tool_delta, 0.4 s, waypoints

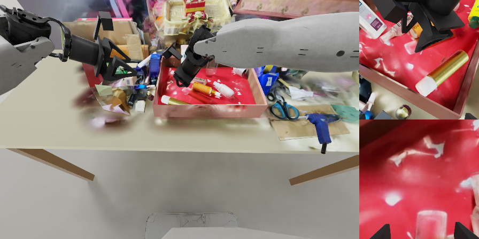R 8 390 464, -28 89 35, 55 -15 82, 50. L -153 264 380, 74 59 32, 40 0 -91, 74. Base. Head 0 55. Camera 459, -1 82 57, 100 1 0

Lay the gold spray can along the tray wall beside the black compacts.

R504481496512502500499 L500500500500500500502 B500500500
